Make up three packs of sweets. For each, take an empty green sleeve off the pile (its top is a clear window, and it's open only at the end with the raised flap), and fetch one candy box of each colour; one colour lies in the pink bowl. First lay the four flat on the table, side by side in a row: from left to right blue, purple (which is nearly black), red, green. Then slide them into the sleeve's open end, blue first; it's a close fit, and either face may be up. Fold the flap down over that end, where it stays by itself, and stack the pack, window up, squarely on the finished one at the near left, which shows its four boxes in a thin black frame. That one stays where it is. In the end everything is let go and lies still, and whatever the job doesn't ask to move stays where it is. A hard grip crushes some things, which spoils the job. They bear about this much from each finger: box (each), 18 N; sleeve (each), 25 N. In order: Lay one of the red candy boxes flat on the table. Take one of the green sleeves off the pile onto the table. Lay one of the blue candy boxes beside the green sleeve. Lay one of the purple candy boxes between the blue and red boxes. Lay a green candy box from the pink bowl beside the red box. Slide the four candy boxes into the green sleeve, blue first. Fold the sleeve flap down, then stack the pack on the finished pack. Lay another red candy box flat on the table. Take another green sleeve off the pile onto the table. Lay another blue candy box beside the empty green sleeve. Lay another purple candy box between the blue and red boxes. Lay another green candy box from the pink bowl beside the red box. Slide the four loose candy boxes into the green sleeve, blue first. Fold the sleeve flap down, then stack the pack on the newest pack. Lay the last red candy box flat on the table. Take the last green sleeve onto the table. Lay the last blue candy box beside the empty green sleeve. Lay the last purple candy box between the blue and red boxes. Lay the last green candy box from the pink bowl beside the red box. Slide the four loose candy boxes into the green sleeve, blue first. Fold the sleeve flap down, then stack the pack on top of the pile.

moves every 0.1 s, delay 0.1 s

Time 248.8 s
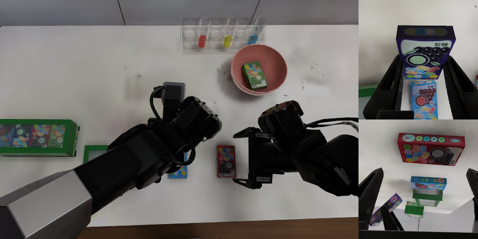C572 R533640273459590512500513401095 L498636291507585553600497493045

R514476542514469485491 L529503460482497502500
R515485542513468483491 L525505466486498501500
R514490542513468483491 L523508471490499501500
R513494541513467483491 L516510478493499501500
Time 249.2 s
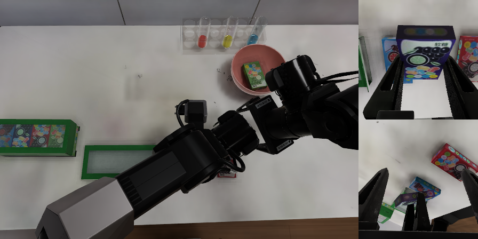C572 R539629288474595517550529418082 L508639276501595531600499499045

R514496541513468483491 L513512484495499500500
R514499542513468483491 L507511491497499499500
R515500543513467484491 L504509495
R516503544512468484491 L502504497
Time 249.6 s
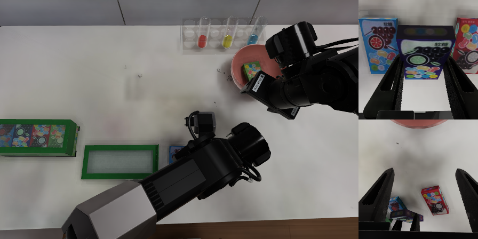C572 R544626304486595528589524461069 L512644271500597524600500500045

R518505545512470484493 L502499498
R516510542510476487500 L502495499
R514513538509481490500 L502495499
R511517528506486493500 L502495499
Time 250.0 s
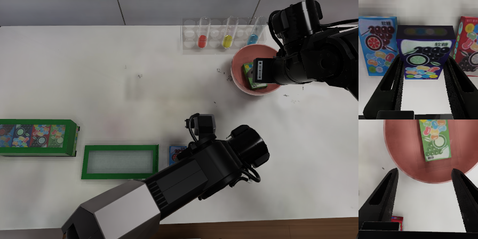C572 R549627320492591540600506505061 L512646271499597524600501500045

R508519520504491495500 L502495499
R505517510501496498500 L502496500
R503515504 L501498500
R502508501
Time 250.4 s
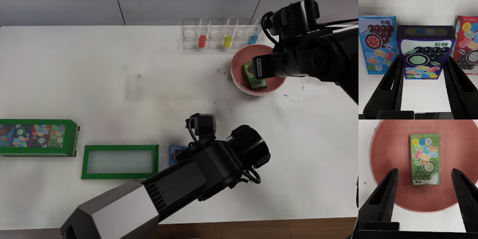C572 R552633327493590544599500517061 L512645270501597524600499500045

R501503501
hold
hold
hold
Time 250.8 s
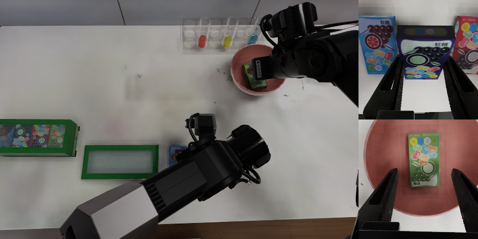C572 R552635327493590543599500517061 L512645270501597524600499500045

hold
R500507503 L502505497
R500515506500498500500 L504510493499500501500
R500524505 L503514494
R500529504498498500500 L501516498499500501500
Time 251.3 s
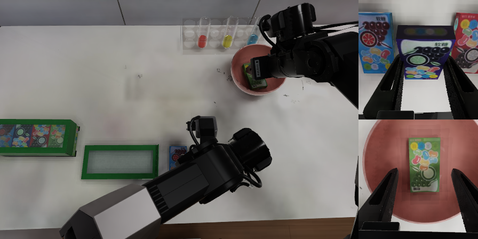C572 R552637329492589544598500518061 L513646269501597524600498500045

R500526501 L499518503
R501522500 L498518506
R501516499500500500495 L498516506
R500511499500500500495 L498516505
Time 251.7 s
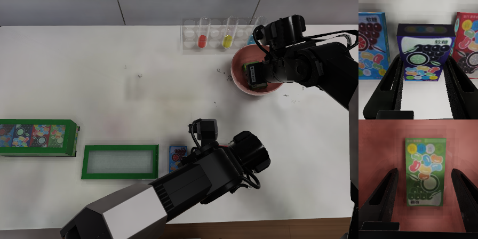C572 R552646330491590543598500520060 L514650270502597524600498501046

R500505499500500500491 L498513502
R500501500500500500491 L498511501
R500500500500500500491 L498510500
R500500500500500500491 L498509500
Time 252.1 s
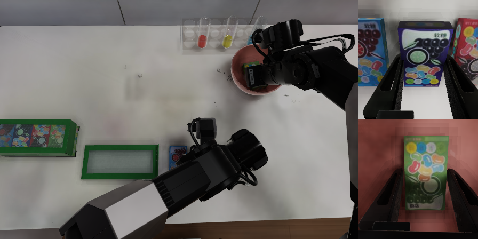C572 R552648330491590543598500520048 L514651271502597525600497501046

R500501499500500500494 L498509500
L498509500
L498508500
L498506499
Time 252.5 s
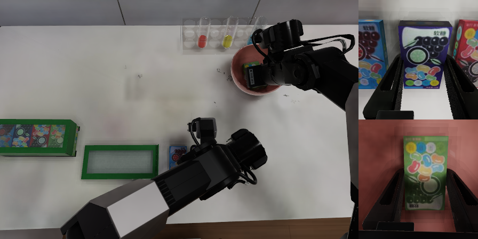C572 R552648330491590543598500520045 L514653271502597524600498501046

R500500500499500500506 L499501499
hold
hold
hold
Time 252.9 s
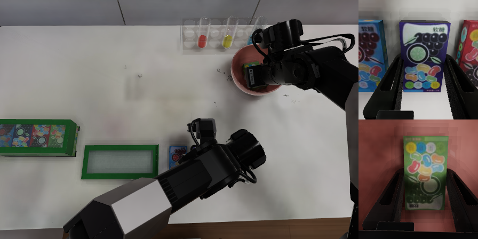C572 R552648330491590543598500520045 L514654271501597524600499501046

hold
R500495500
R500490500 L500499502
R500482501 L500499501500500500514
R500477502 L500499501500499499512
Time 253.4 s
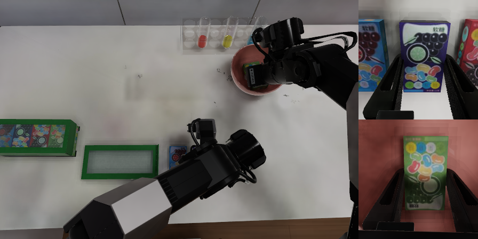C572 R552646330491591542598500520045 L514654270500597523600500500048

R499472502 L501498502501499499507
R499469502 L502496502
R499465495 L501493500
R498463487502501500500 L501491498
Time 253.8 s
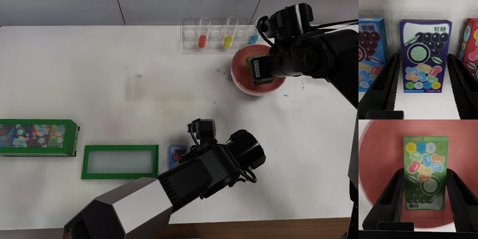C572 R552637329491591541598500520045 L513654270500597523600500500056

R496468466502503500500 L501487496
R492472449504504500500 L501483495
R490481431503504500500 L499476494503506497500
R488483425505504501500 L497471495505512495500
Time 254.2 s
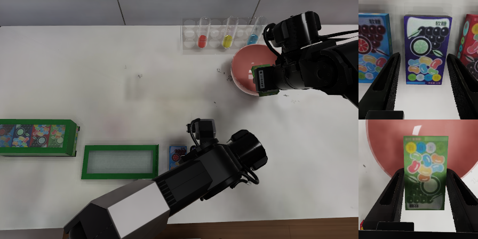C572 R552632315495591540599499513045 L513651269500597523600500500056

R489492427505504501500 L484468497509523490540
R489499432505504502500 L474468498512532487540
R490507441504503501500 L463473498513535486528
R490512448503501501500 L459477500515537485509
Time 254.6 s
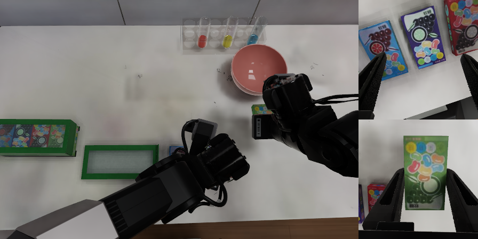C572 R549634289499590543600499503045 L509640268523593530592490463092

R490517460502500501500 L457484501515537485500
R492521468501500501500 L458489502514535486500
R494522479 L459494504513534487500
R495521486501500500500 L458497505512533487500
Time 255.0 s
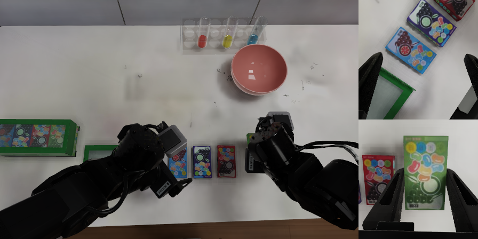C572 R547642275499589545600500500045 L496633268559577524552487416097

R496516493 L458501507511529489500
R497513496 L459503508510525490500
R499507499 L468510506506517493500
R500503499 L477518506502510496500
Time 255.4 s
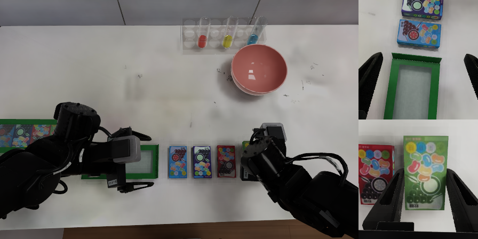C572 R545648273499589545600501500045 L481633269577563506508499400097

R500500500 L489517503500505498500
L495514502
L499506501
L500503499
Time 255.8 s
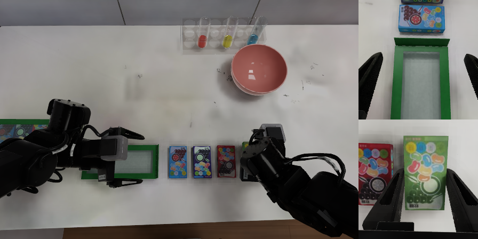C572 R546648272499589545600501500045 L477638270579561501502500400097

hold
hold
hold
hold
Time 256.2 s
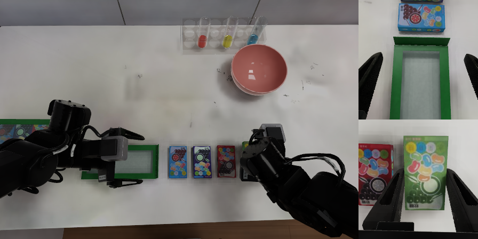C572 R546648272499589545600500500045 L477639270579561501502500400097

R499506497501500499500 L498508500
R499514494503499499500 L497516500
R499516493 L496524500
R501514495 L497526499
R500508499 L498523499
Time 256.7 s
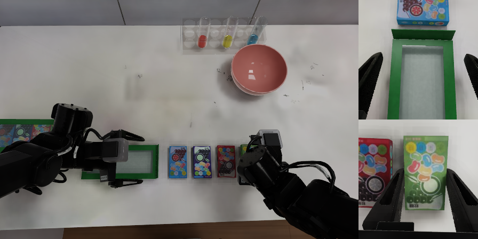C572 R545652271499587548600500501045 L476645270579561502502501400097

R501504499 L499520499
L499514499
L499510499
L499505500
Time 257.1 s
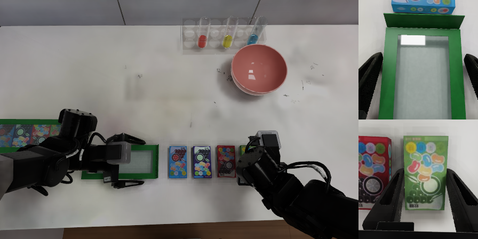C572 R545653271500588548600500501045 L476651270579561501502500400097

L500502500
hold
hold
R500500500500500500514 L500501500500501500495
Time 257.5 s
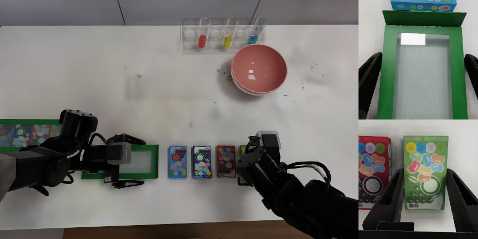C572 R545653271500588548600500501045 L476652270579561501502500400097

R500500500500500500512 L500501500500501500495
R500500500500500500507 L499501500500500500491
L499500500500500500491
R500496500 L500500500500500500491
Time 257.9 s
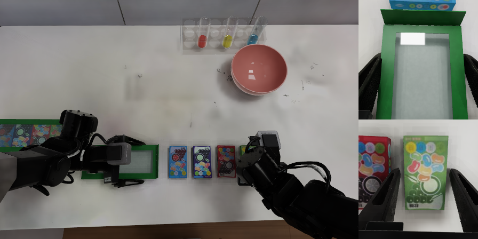C572 R545653271500588548600500501056 L476652270579561501501500400089

R500493500 L500500500500500500495
R500488500 L500500500500500500495
R498483502 L500500500500500500495
R501481502503490504500 L500500500500500500506
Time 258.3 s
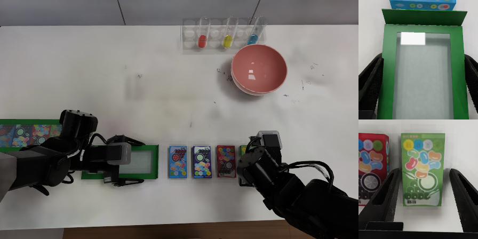C572 R546651270501588547600498501056 L476652270579561501501500400087

R504480502505479506500
R513485502508472508500
R517489504510467510500
R521494503510467511500
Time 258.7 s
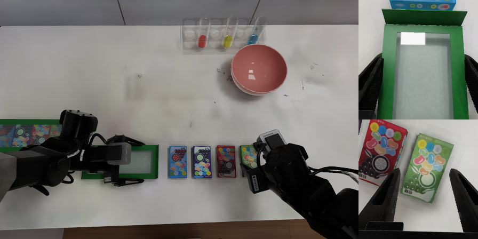C572 R545647270475585547592505540056 L476652270579561501501500400087

R523497505509469510500
R524501505508470509495
R523504506507470508495
R522510506505470507500
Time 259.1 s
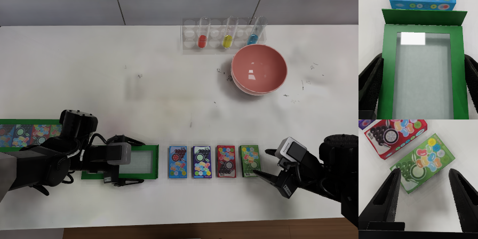C572 R550645269440572534554506584054 L476652270579561501501500400087

R520512507505469508500
R515518505503470507500
R510523505501473507500
R503520503497485504500
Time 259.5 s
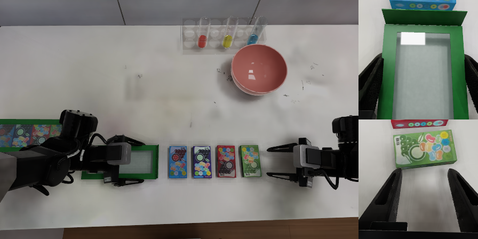C572 R555648269423563508506496600052 L476652270579561501501500400087

R499517503494498501500
R497508500
R499503501
hold
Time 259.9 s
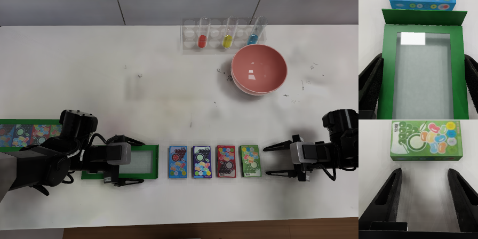C572 R555653270421562500500500600052 L476652270579561501501500400087

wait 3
R493500500 L500501500500500500508
R487500500 L500502500
R483500498 L500503500
R483499498 L500504500
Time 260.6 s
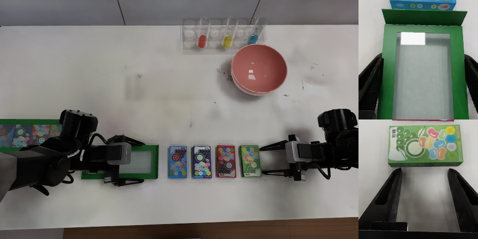C572 R551654271421562500501501600052 L476652270579561501501500400087

R482499498 L500504500
R482499499 L499504499
R481499498 L499504499
R482499498 L499503499
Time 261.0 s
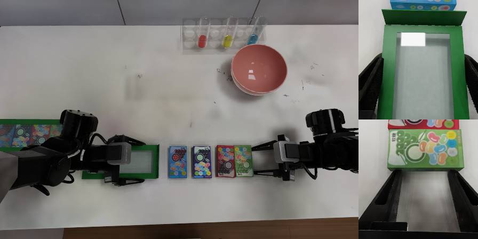C572 R545654271421562500501501600052 L476652270580560501501501400087

R482499498 L499503499
R482499498 L499504499
R481499498 L499503499
R481499498 L499503499
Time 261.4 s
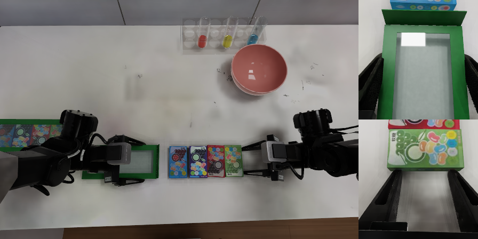C572 R538654271421562500501501600052 L476652270580560501501501400087

R482499498 L499503499
R482499497 L499503500
R485499497 L499503500
R488500497 L499503499
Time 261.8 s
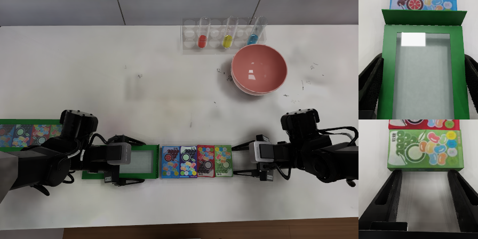C572 R532654270421562500500500600052 L476652270580560501501501400087

R493500498 L499503500
R497500499 L499503500
L499503499
L499503499
